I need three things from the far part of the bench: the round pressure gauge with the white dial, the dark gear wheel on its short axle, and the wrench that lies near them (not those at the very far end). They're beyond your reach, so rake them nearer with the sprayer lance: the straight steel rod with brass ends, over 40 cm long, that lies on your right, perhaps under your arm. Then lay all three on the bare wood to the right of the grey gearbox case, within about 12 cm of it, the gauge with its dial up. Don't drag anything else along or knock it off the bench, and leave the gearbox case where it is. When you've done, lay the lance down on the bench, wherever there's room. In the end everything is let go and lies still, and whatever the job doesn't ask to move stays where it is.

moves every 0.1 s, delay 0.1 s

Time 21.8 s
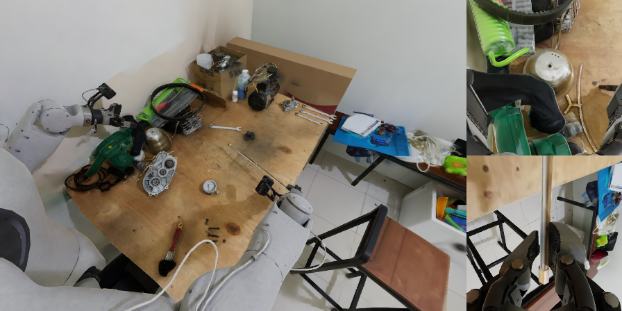C553 R556674335530572563551432553009e491592243 L389643406558556559572499431121e311639309

R504505528504516501492
R503506527504516502492
R504506526504515501492
R503508524503514501492
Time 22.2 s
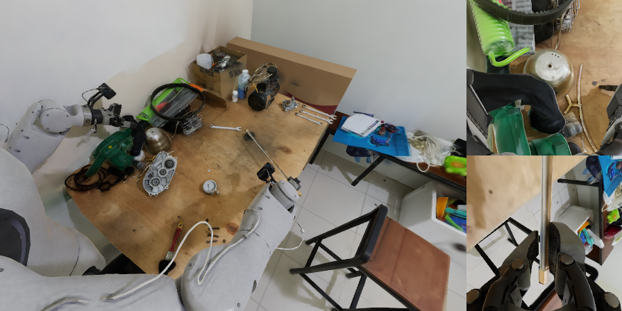C553 R559677345544569557563431535009e489597252 L389643406558556559572499431121e311639309

R501512518501510501492
R500515514500506500492
R500517508498503499492
R498516505497501499492
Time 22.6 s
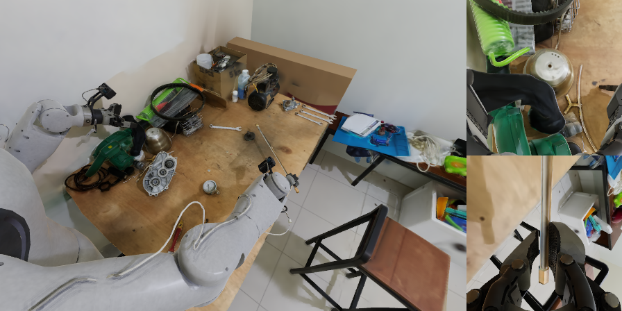C553 R561682350551569551567431526009e485601262 L389643406558556559572499431121e311639309

R497513503496500499492
R498511502495499498492
R496506503497495498492
R492502504499492500492
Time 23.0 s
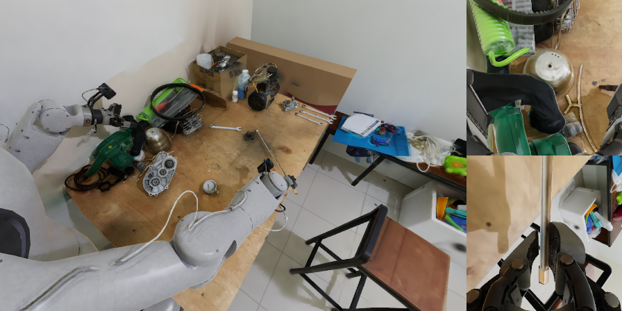C553 R560686351552571548566431530009e481603268 L389643406558556559572499431121e311639309

R494501503500491500492
R498499502500490499492
R496499502500490500492
R495499501499490500492
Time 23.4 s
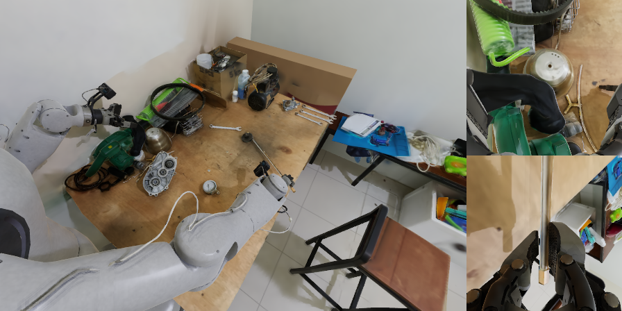C553 R557687353545571554561431539009e482603267 L389643406558556559572499431121e311639309

R494500501499490499492
R494500500500491499492
R493501499500491500492
R492501500499490500492
